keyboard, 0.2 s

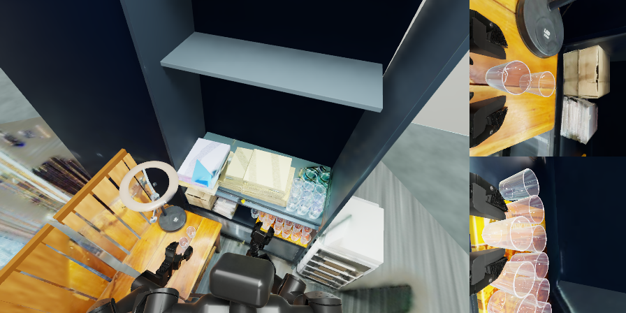R 213 1359 573, 43 34 83, 89 0 -46, 45. L -264 1363 459, 23 55 80, 96 0 -28, 61. Camera 1397, 1 78 63, 100 -2 0

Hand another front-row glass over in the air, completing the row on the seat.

R> r1 x14
